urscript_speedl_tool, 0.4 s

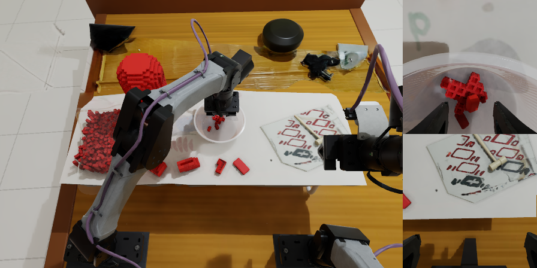R 292 479 190, 0 91 41, 100 1 -1, 89. L 39 658 402, 0 99 12, 100 0 -2, 37. Camera 700, -3 89 45, 100 4 0

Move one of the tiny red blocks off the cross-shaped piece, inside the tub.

speedl(in_tool([0.000, 0.000, 0.000, 0.00, 0.00, 0.00]), a=5) # right
rq_move(2) # right
speedl(in_tool([-0.004, -0.002, 0.013, 0.01, -0.01, 0.00]), a=5) # left
rq_move(167) # left
